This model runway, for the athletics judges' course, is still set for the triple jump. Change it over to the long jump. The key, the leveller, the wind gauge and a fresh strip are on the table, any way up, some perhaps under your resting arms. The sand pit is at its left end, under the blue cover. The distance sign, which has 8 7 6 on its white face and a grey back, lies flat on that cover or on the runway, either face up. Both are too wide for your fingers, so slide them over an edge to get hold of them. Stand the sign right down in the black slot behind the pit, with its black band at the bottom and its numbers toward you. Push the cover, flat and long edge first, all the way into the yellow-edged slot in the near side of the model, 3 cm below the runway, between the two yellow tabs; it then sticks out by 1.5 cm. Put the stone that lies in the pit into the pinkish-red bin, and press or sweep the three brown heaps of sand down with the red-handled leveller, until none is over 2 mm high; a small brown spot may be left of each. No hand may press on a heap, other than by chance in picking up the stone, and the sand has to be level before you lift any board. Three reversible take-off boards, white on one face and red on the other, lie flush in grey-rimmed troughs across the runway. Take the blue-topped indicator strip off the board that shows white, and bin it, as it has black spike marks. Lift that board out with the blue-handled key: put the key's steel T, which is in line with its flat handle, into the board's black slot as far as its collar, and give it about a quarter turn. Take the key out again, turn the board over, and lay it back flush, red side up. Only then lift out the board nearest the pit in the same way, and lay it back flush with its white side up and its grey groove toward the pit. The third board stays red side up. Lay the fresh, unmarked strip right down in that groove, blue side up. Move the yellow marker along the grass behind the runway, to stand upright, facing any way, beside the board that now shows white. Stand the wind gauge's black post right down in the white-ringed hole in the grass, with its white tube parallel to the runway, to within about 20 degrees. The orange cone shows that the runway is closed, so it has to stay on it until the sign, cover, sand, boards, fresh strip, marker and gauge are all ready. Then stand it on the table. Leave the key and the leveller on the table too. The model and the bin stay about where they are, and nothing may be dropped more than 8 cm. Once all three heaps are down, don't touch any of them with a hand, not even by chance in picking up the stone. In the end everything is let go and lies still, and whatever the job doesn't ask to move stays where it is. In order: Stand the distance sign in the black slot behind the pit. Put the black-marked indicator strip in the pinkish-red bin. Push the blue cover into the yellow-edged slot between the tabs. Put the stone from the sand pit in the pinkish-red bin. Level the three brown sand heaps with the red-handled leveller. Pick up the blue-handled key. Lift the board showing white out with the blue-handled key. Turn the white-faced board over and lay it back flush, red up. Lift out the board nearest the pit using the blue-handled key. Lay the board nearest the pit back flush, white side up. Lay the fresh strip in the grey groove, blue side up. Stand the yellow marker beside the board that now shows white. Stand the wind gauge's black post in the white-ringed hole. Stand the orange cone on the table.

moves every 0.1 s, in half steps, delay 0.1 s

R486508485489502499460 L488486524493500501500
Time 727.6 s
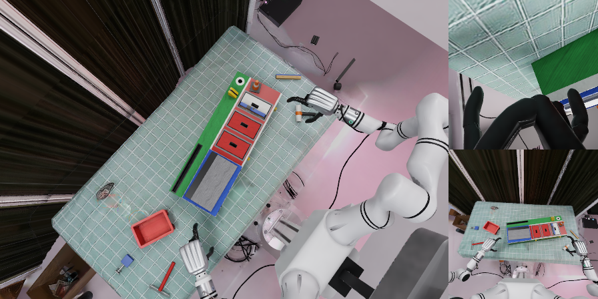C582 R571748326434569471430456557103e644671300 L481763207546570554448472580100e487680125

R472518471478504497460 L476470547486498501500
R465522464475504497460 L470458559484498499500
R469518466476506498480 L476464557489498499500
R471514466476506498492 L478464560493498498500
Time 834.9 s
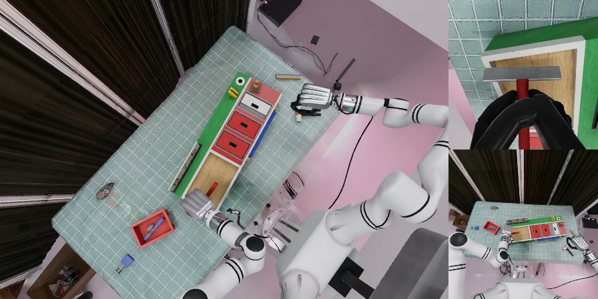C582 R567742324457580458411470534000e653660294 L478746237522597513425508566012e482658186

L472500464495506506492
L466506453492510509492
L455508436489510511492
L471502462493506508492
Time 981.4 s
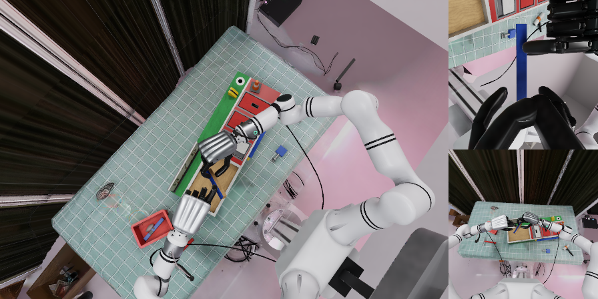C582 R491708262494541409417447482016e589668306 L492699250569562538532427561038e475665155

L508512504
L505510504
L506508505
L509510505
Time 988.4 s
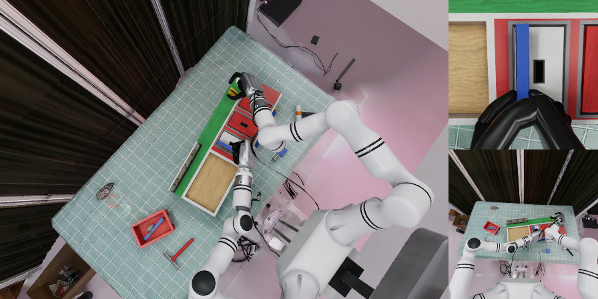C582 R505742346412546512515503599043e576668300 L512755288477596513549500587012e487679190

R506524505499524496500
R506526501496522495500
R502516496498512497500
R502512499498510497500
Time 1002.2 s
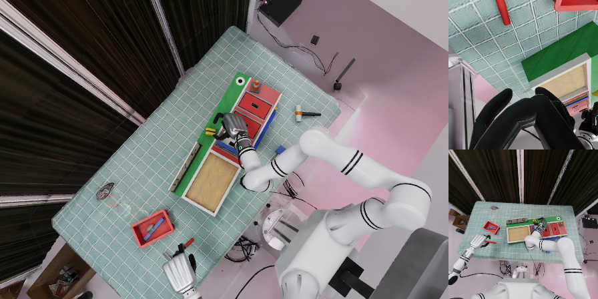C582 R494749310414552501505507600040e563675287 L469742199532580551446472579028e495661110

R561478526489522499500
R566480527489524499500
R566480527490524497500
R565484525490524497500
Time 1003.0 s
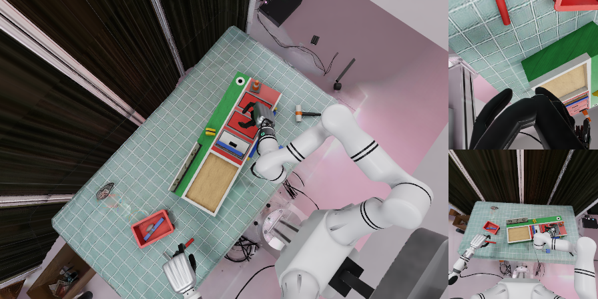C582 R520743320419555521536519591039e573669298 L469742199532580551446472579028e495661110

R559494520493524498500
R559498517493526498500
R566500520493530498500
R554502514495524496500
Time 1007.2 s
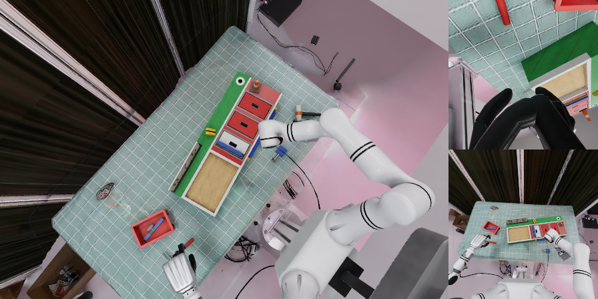C582 R581775324490564576598519498039e580688297 L469742199532580551446472579028e495661110

R496516511
R496512508
R496512508
R496512508
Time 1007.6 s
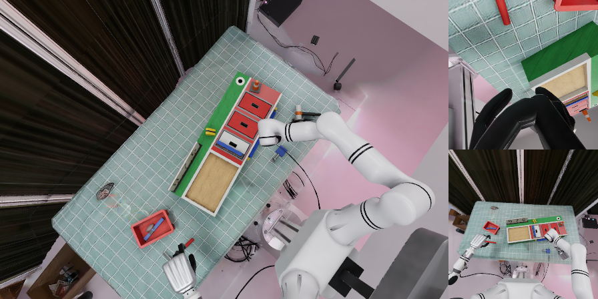C582 R580778326490564576598519498039e579690295 L469742199532580551446472579028e495661110

R496512508
R496512508
R496506505
R497502502500500500465
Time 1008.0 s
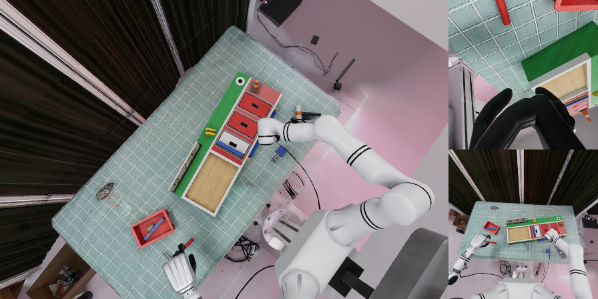C582 R580780327490564576598519498039e578691294 L469742199532580551446472579028e495661110

R498500501500500500465
R498500501500500500484
R498500501500500500484
R497500500500500500484
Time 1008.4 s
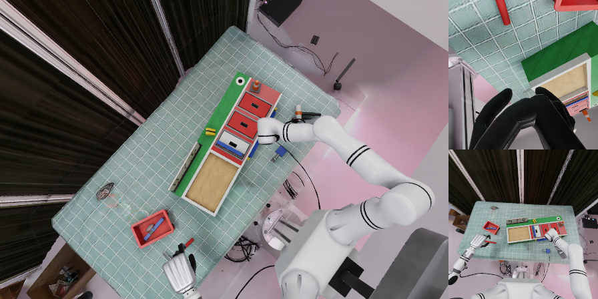C582 R580781327490564576598518497022e578691294 L469742199532580551446472579028e495661110

hold
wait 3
R500472503
R498444504502500503490
R488426527507506515490
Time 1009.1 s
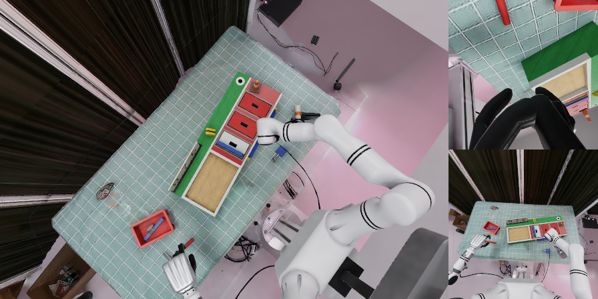C582 R579776327489564576598520498022e579688296 L469742199532580551446472579028e495661110

R476430544510512525490
R463426554513516533490
R456426552513516536490
R450420549513516536490
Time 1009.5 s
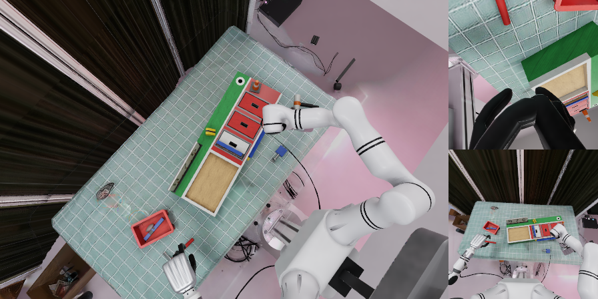C582 R573763334484556581592537492022e585677303 L469742199532580551446472579028e495661110

R446418547513516533490
R438414543513518533490
R434412542513518536490
R428412538513518536490e503464500
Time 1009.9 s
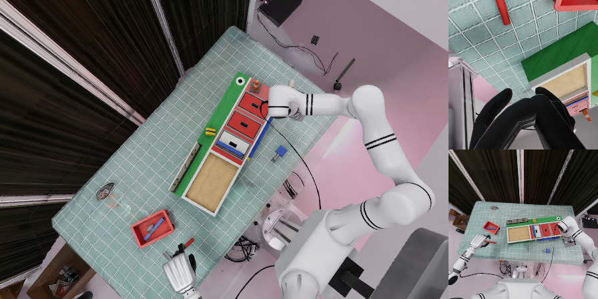C582 R561747343482545588579559486022e589667306 L469742199532580551446472579028e495661110

R427410536513518533490e492470496
R423412532515520532490
R422414530515520532490
R416420525515518532490
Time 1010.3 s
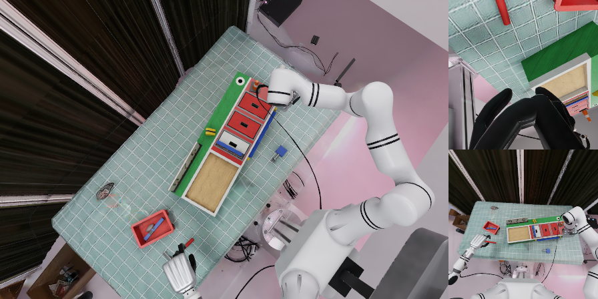C582 R544728350486531594559579482022e586659305 L469742199532580551446472579028e495661110

R416424525517520532490
R418436521517520532490
R419448517516520531490
R426464512516520531490
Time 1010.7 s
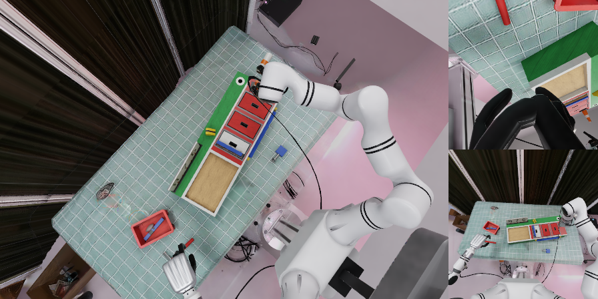C582 R530716354494520598539591484022e580656301 L469742199532580551446472579028e495661110

R430474511518518529490
R442496510519518528490
R449510512519518528490
R460534511521516527490
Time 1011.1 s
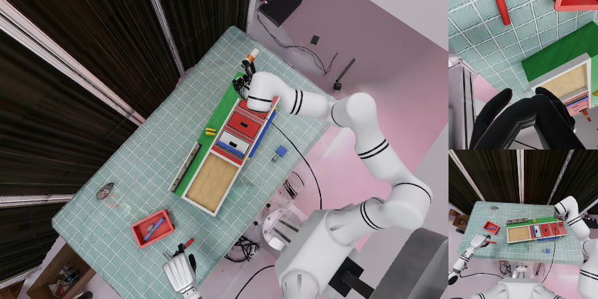C582 R517713356507507600517598492022e574657298 L469742199532580551446472579029e495661110

R473542511520516525490
R484536505513508513490
R492526506509504508490
R498524507509506508490
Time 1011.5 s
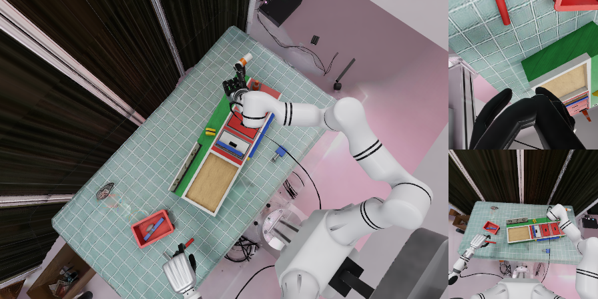C582 R511720358516498599501600502022e573665297 L469742199532580551446472579029e495661110

R501528504509504508490
R500524503506502508490e507528502
R501518504504502505490
R501514504504504505490
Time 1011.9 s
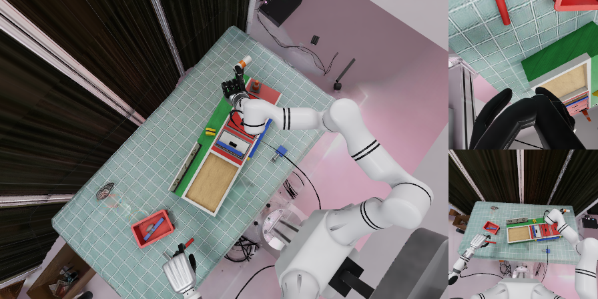C582 R511725358519495598496600506022e573669298 L469742199532580551446472579029e495661110

R501514504504504505490
R502516506505502504490
R501514504505502504490
R501508502
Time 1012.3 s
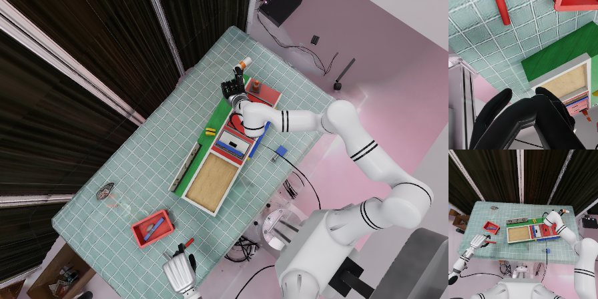C582 R511728359522493597493599509022e573672297 L469742199532580551446472579029e495661110

hold
R502500503
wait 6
R500518500499498498490
R500532497498494497490
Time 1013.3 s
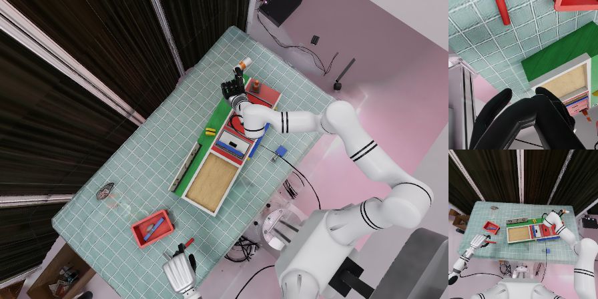C582 R511729359521492597492599510022e573673297 L469742199532580551446472579029e495661110

R502532496498494497490
R500526497
R498522497
R499518496
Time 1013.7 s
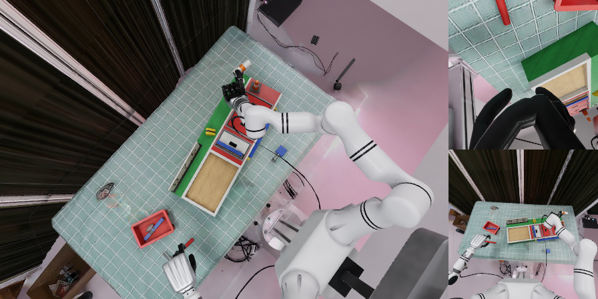C582 R512735358519493598493599508022e574675297 L469742199532580551446472579029e495661110

R499514498
R500514500
R500514500
R500514500
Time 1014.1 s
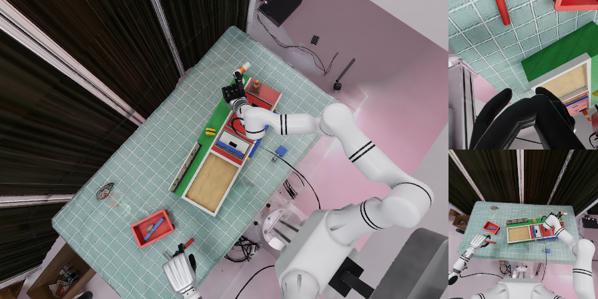C582 R512737358519493598493599508022e574677297 L469742199532580551446472579029e495661110

R500514500
R500516497
R500510497
R499504498
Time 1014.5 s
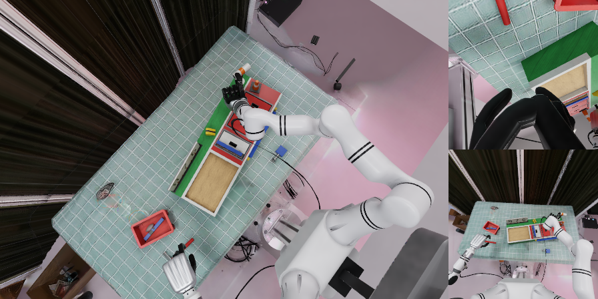C582 R512740358519493598493599508022e573678296 L469742199532580551446472579029e495661110

hold
hold
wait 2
R502506496499482498490
R505510494499468498490
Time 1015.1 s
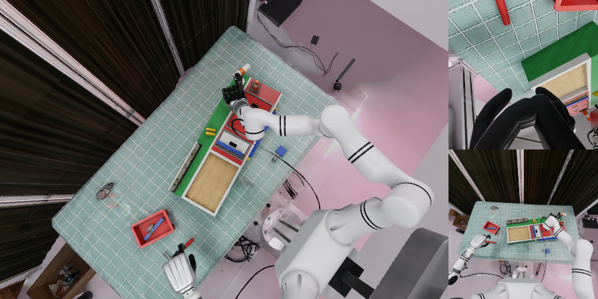C582 R511740358514493599494599508022e577678298 L469742199532580551446472579029e495661110

R509514495498466501490
R508512497498466501490
R506512498498476501490
R504512499500486503490
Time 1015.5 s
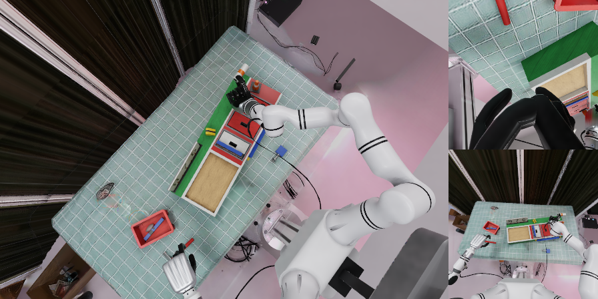C582 R513743357493493600493600506022e587678304 L469742199532580551446472579029e495661110

R502512499500494500490
R502510499
R500506500
R500506497
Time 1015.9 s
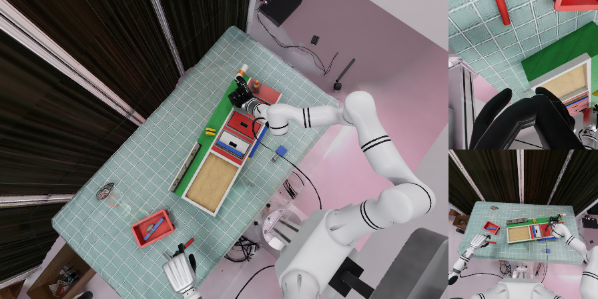C582 R513744357489493599492599506022e591679305 L469742199532580551446472579029e495661110

R500506497
R500506497
R502506499
R502506499
R500506497
R502506496
R502506496
R502506496
R502506499
R502504499
R503504498
R502502499500500500531
R502500499500500500531
R502500499498500501520
R500494503500500500507
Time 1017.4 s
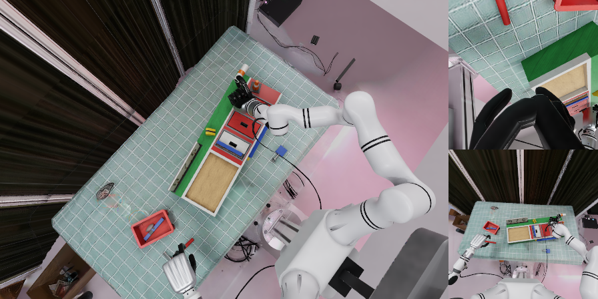C582 R513745357488493599492600506039e591679305 L469742199532580551446472579029e495661110

R499492493
R498490484
R499484466502500503500
R503480455
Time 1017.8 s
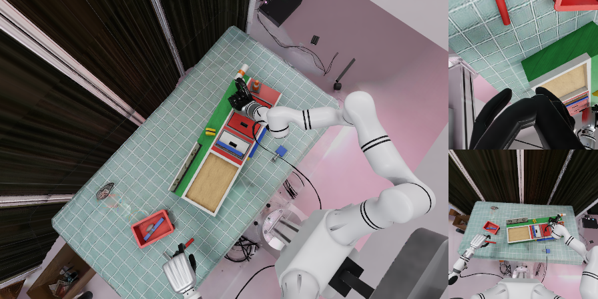C582 R513745353489494599492600505041e591679305 L469742199532580551446472579029e495661110

R521464468505504516500
R541446494509508528500
R551438506512510531500
R548440506510512533500
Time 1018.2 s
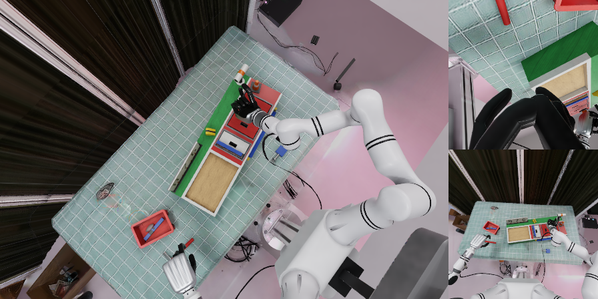C582 R518739347494491599478597507041e598680306 L469742199532580551446472579029e495661110

R544446504508512537500
R542450502508512537500
R537458499507512535500
R532462495505512536500
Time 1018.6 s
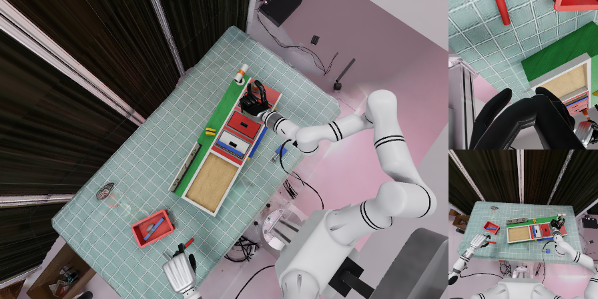C582 R527730346506488599455588514041e611686306 L469742199532580551446472579029e495661110

R531466494504512538500
R527472492504512538500
R523478490503512536500
R520482490501510537500
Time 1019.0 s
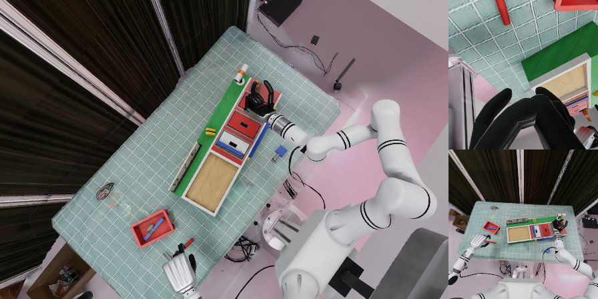C582 R533725344517490598435574519041e619696301 L469742199532580551446472579029e495661110

R516488488498508537500e532558453
R513494487498508537500e526556449
R510502487495508536500
R509504488497506535500
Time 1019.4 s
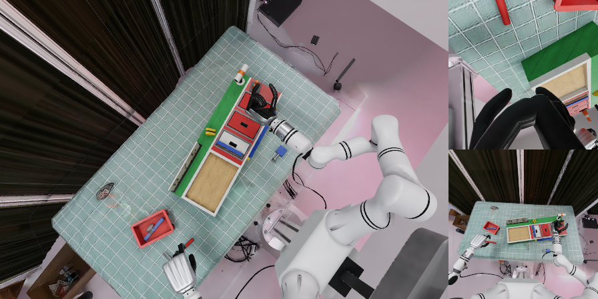C582 R536724341526499597419555522041e624707292 L469742199532580551446472579029e495661110

R506510488491502535500
R505514491489500534500
R504518495486498531500
R502522496485494529500
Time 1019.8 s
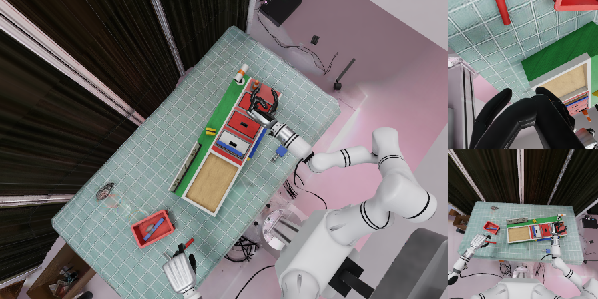C582 R537729339525517595407532519041e630713283 L469742199532580551446472579029e495661110

R501522502480490526500
R504522505479488522500
R507518512478486520500
R508518514477484516500
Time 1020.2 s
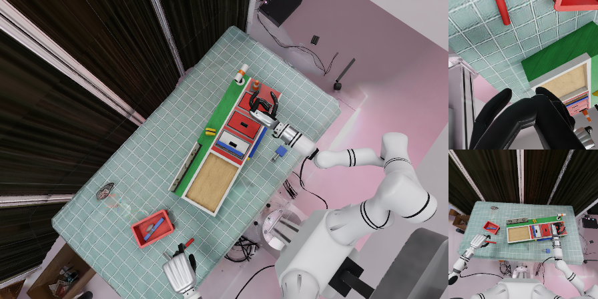C582 R537734338514536592402518508041e635712280 L469742199532580551446472579029e495661110

R509514518477482513500e544464511
R509514518476482511500
R509504515490488503500
R508502514491488502500
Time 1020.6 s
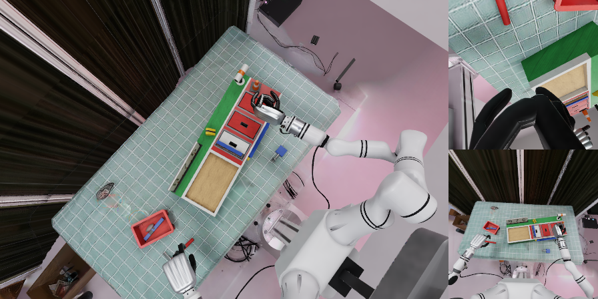C582 R538738340499554584400507495041e643708280 L469742199532580551446472579029e495661110

R505504514485486504500
R512504519488488501500
R508504514487488500500
R509508511484488502500
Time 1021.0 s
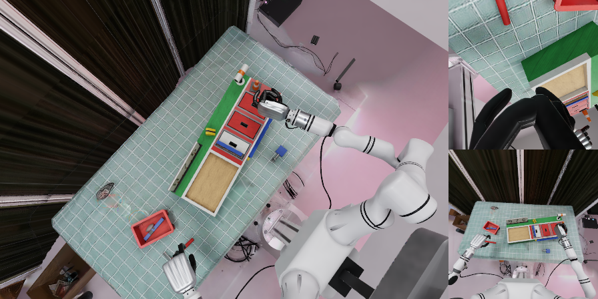C582 R539740343491562578401504485041e645710274 L469742199532580551446472579029e495661110

R508506514481488505500
R506504511485490504500
R502498506494494502500
R500496503
